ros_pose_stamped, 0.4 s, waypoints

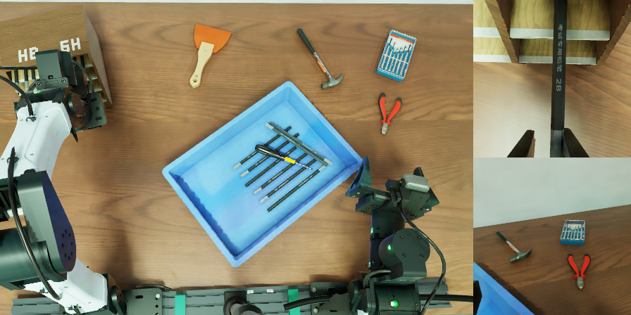R 236 -293 177, 97 -20 -12, -21 -97 -10, 99. L 400 314 82, 35 9 -93, 24 -97 0, 18. Camera 30 30 885, 32 -4 -95, -3 -100 3
right_pose: {position: {x: 0.2358, y: -0.2934, z: 0.1773}, orientation: {x: 0.741, y: -0.113, z: 0.661, w: 0.035}}
right_gripper: {position: 0.0994}
left_pose: {position: {x: 0.3995, y: 0.3139, z: 0.0823}, orientation: {x: -0.976, y: -0.118, z: -0.181, w: 0.022}}
left_gripper: {position: 0.0178}

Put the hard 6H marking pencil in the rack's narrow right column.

right_pose: {position: {x: 0.2358, y: -0.2934, z: 0.1774}, orientation: {x: 0.741, y: -0.113, z: 0.661, w: 0.035}}
left_pose: {position: {x: 0.3934, y: 0.3098, z: 0.0892}, orientation: {x: -0.972, y: -0.122, z: -0.198, w: 0.027}}
left_gripper: {position: 0.0166}
